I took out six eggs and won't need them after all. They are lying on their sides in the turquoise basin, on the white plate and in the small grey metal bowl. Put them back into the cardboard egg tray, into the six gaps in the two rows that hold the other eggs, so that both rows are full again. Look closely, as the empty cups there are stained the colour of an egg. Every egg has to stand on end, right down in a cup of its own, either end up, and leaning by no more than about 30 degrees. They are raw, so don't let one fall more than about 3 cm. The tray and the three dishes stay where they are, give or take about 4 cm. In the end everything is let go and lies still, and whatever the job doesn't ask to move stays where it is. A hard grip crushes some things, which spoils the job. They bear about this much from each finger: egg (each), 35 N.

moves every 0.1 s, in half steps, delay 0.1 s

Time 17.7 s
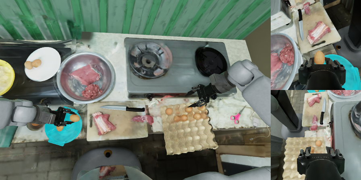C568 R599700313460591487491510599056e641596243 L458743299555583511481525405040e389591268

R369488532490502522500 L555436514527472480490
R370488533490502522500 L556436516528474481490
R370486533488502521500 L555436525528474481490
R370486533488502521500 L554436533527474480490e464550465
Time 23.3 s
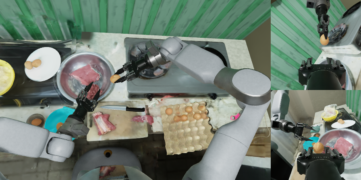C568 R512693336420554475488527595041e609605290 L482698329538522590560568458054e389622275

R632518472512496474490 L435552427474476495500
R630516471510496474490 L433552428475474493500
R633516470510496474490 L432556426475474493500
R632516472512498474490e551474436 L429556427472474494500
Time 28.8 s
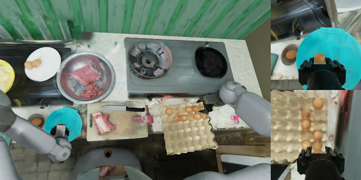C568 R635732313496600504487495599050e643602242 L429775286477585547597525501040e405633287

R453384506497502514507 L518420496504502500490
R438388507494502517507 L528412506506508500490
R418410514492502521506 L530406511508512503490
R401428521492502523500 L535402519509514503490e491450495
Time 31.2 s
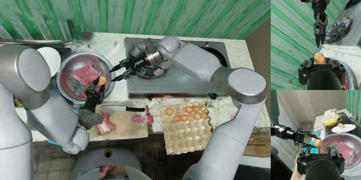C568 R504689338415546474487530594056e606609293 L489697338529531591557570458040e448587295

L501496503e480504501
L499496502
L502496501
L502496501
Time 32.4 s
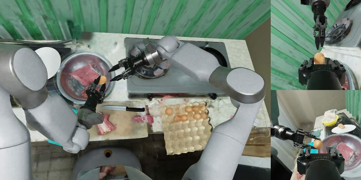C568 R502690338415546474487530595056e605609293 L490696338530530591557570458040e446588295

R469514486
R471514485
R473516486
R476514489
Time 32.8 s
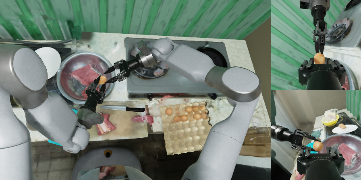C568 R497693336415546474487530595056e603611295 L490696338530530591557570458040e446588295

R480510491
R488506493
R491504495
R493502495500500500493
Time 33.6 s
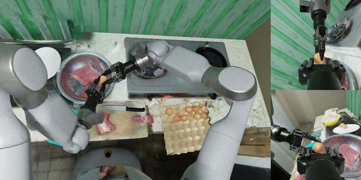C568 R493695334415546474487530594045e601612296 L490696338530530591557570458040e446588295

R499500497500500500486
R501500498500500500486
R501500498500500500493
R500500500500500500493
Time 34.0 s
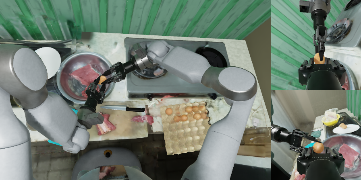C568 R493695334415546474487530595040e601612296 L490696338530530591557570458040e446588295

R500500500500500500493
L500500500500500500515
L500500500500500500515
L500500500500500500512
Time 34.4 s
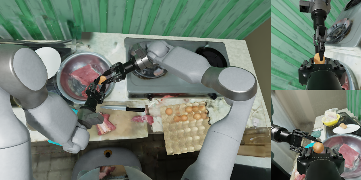C568 R493695334415546474487530595040e601612296 L490696338530530591557570458046e446588295

hold
hold
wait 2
R506496502 L498498495498502499500
R513492505 L495496490496502500500
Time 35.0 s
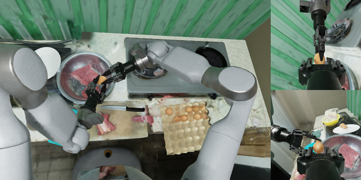C568 R493695334415546474487530594040e601611295 L490696338530530590557570457054e444588295

R533486508501500498490 L485496482493504502500e428492488
R548484507501500496490 L481494476489506500500e401490480
R574488502505500491490 L460500481484504498500
R593494492507498486490 L452502485482506498500
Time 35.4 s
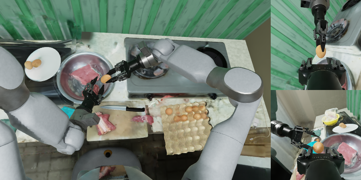C568 R501692335416548474487529595040e605609293 L487695335533536587556567451054e432585291

R609504476508498479490 L424512504482500498500e402460442
R618512465509498476490 L413518517480496497500e396468436
R622516458512496474490 L398526533480492497500
R623518456512496473490 L397526541482490496500
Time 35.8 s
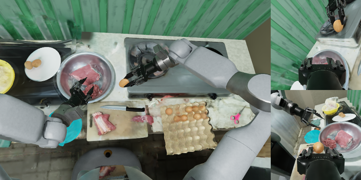C568 R524694330426562476489524596040e616600284 L474699335536548580557557441054e414577280

R622516458512498473490 L389530546482490496500
R621516455510498474490 L393528548481490495500e440490444
R621516455510496474490 L388526548482490496500e440496448
R621518455512496473490 L390526549482490496500
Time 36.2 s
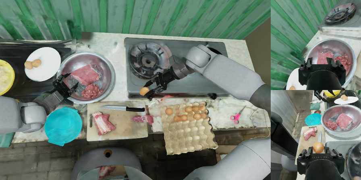C568 R549697322441578480491518598040e626593270 L454707342534558574562546436054e403573270

R620516457512496474490e552498417 L388528548482490498500
R619516454512496474490e552506412 L390526549482490496500
R618516456512498474490 L388528548482490496500e461522477
R617516456512498474490 L388528548482492498500e463530484
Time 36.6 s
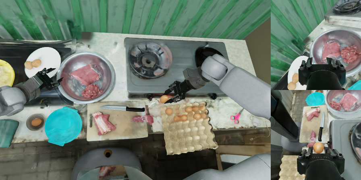C568 R575701314459590486490511599040e636593253 L433713349532567567567533434054e396574264

R617518456512498474490 L390528549482490496500
R615518455511496476490 L390526551482490496500
R611524460511496476490 L388528548480492497500
R605530464510498478490 L388526550482492498500
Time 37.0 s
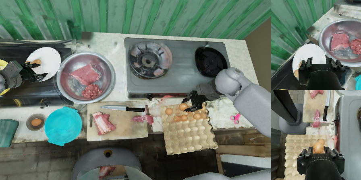C568 R601705305479598493488504599040e644598235 L413721356532575557572520433054e391581264

R591552472509498482490 L398528552486492497500e487556523
R576570483510498485490 L407534549486492497500e490564526
R561578491507498488490e503514491 L431530543488492498500
R549578495503500491490e504524501 L447524540494494500500
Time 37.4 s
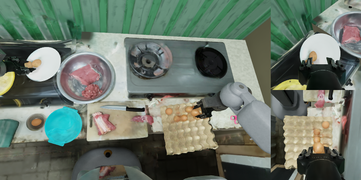C568 R619716301493600500487499599040e647609223 L395728363532581549576509435054e389591269

R538562495500500494490 L473520528
R521542495 L487518519497498501500
R510518502 L498508510
R504508501 L502502505
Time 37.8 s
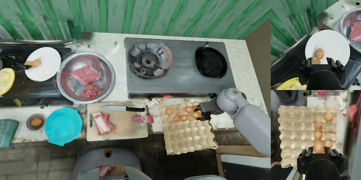C568 R626726300497600501486499599040e648613223 L390732367531583547577508437054e390598273

R501502503
hold
hold
hold
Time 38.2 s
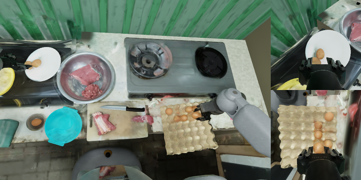C568 R626727300497600501486499599040e648613224 L390732368531583547577508437054e391599274

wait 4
R500516500 L508512507
R500530500 L515524512497500501500
R500542494e496480535 L519534518497500503500
R502546494 L518534521496500505500
R502546494 L514534520
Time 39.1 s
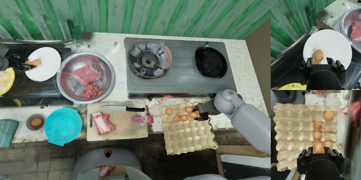C568 R625733301496600502487498599040e647610229 L393737370530584545577507437054e394602277

R504542495 L509530521
R502532494 L503524516
R502524494 L502518511
R501516498 L503510510
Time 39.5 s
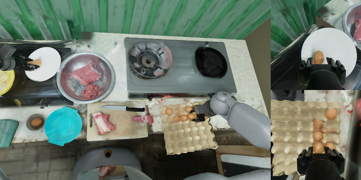C568 R626740300497600501487498599040e646608236 L395743373529585544577507437054e397607281

R503512499 L504508508
R503506499501500498514 L502504507503500499493
R501504498501500498510 L500502504503500499493
R498502499500500500508 L497500501500500500486
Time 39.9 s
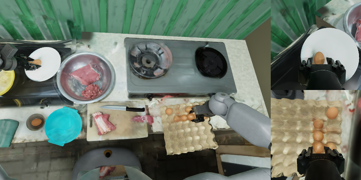C568 R626742300497600501487498599045e645608238 L396745374529584545577507436050e397609282

L497498501500500500486
L497498501500500500486
L500500500500500500486
L500500500500500500493
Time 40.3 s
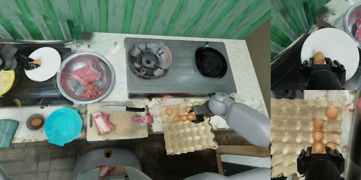C568 R626742300497600501487498599049e645608238 L396745374529584545577507436041e397609282

R501490498 L500494500500500500493
R501482498 L502486501500500500493
R496458500 L504472501
R494440500 L502462501
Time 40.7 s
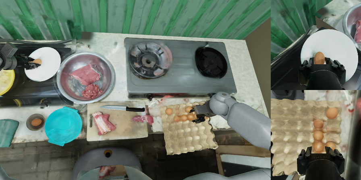C568 R626740300497600501486499599049e646609234 L397743374530584545577507436041e397607282

R481414506500502506500 L511452498504500501490
R473396505498502510500 L522444493506502500490
R455388513501502515507e505608427 L544442480511504500490
R433390520501504522507e500550477 L554444475515504501490
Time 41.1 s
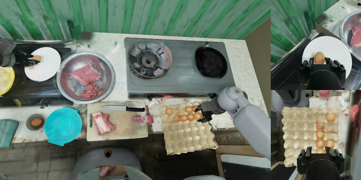C568 R624722298494600497487502599050e648617222 L400732375529583548576510436041e396598278

R423404525496502522506 L577450460517506500490
R416424526492502521500 L587452455522508499490e473452447
R412450531489504517500 L596454448522510498490e469462446
R394472538488504521500e463390606 L600454448524510498490
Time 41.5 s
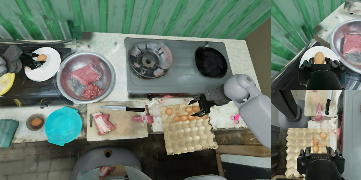C568 R605704303476597494489503599056e647609227 L413721370530575559574522436041e392587269

R385484539487502523500e457422610 L602454450526510499490
R385486541487502523500 L601460446524510498490
R382486542487504523500 L599466445523510500490
R379484545489504524500 L602468448525510501490e490504492
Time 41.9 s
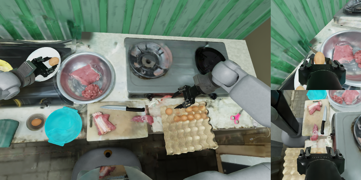C568 R581700311458590487491511599056e639594247 L431711363533562571569535437041e389582263

R377484544488502526500 L604478444526512499490e492520505
R377484544488502526500 L607482446527512497490
R378486547488504526500 L606486445528510500490
R376484546488504526500 L607484446528510500490
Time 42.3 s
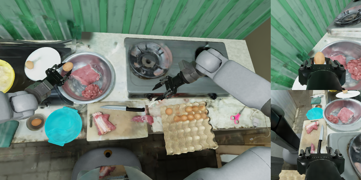C568 R555696320441578480491518598056e630594265 L451704356538545581565549442041e390586266

R376486546488504526500 L608486444526512499490e518556549
R375484545490502526500 L605486447527512502490e523568553
R376484546490504526500 L601486452527510502490
R375484545488504526500 L599486451525510501490
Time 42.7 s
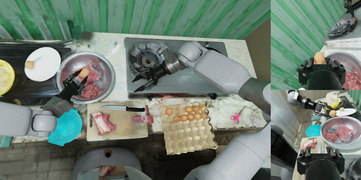C568 R529692328426563476489524596056e619599280 L471700347543528586560562450041e394597276

R391488541490504522500 L583488460522508499490
R403488537492502521500 L570490466517508500490e513570522
R435492527494502515500 L546494479511506500490e492558504
R455496518497502509500 L525494490507502498490
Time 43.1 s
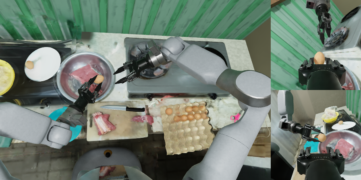C568 R507690336417549474488529595056e609607290 L488697340549516586557569455041e401609285

R481498510 L512496496
R494498504 L505498498e496512499
Le495508496
hold
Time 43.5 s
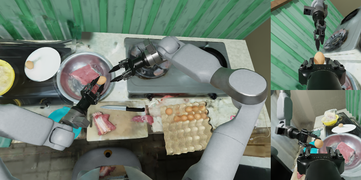C568 R503690337415547474487530595056e606609292 L490696339549513586557570457041e400613285

hold
hold
R489504500
R477510500
R468514495
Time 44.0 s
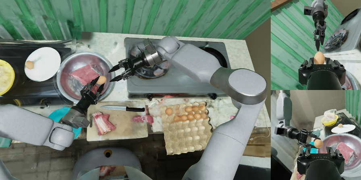C568 R502690337415547474488529595056e606610293 L490696339549513586557570457041e400614284

R464516493
R467516490
R469516486
R475514487
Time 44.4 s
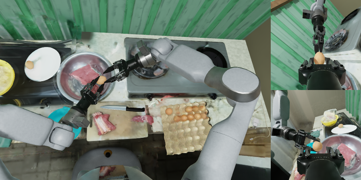C568 R496693337415547475488529595056e603611295 L490696339549513586557570457041e400614284

R479512488
R486508493
R489504494
R493502495500498500493
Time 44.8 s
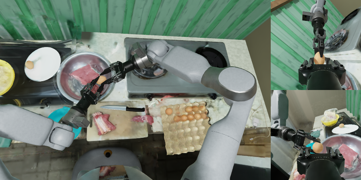C568 R493695335415547475488529595056e601612296 L490696339549513586557570457041e400614284

R496502494500498500493
R497502497500500500486
R499502497498500499486
R499502497498500499486
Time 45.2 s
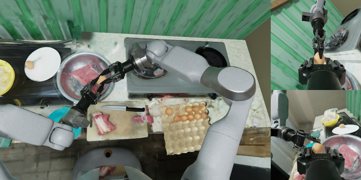C568 R492695335415547474487529595045e601612296 L490696339549513586557570457041e400614284

R499502497500500500486
R501502498500500500486
R500502500500500500493
R500502500500500500493 L503500499500500500514
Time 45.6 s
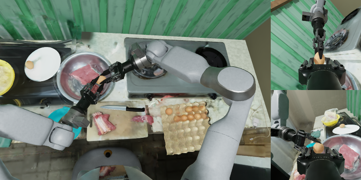C568 R492695335415546474487530595040e601612296 L490696339549513586557570457041e400614284

R500500500500500500493 L502500501500500500514
L500500500500500500511
hold
hold
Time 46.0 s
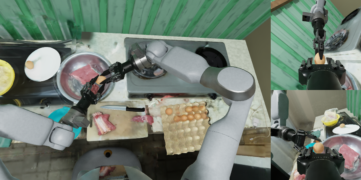C568 R492695335415547474487530595040e601613296 L490696339549513586557570457053e400614284

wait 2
R508496503 L496500492
R514492503 L493498485
R533486508501500498490 L477498476498496499500e464516472
R550484510501500496490 L462500475495492496500e449520460
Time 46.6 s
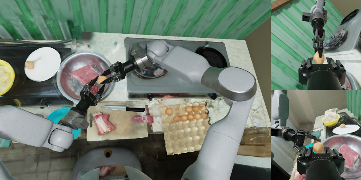C568 R494694335415546474487530595040e602612295 L489696337549513586557570457053e398614283

R575490504506500489490 L444510486486482491500
R593496496508498484490 L432514498483476489500
R611504481511498476490 L417520516478468485500e447508446
R621514472512498473490 L409524533475462482500e449506443
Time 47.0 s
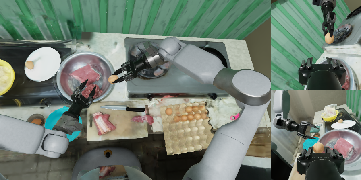C568 R510693335420555475488526596040e609606290 L476699335537520591567563459053e389616275

R624518465513496471490 L404524539473460480500
R625522463514496469490 L407524538473462480500
R625520463514496469490 L406520542475460482500
R625520463513496471490 L404520546475460482500
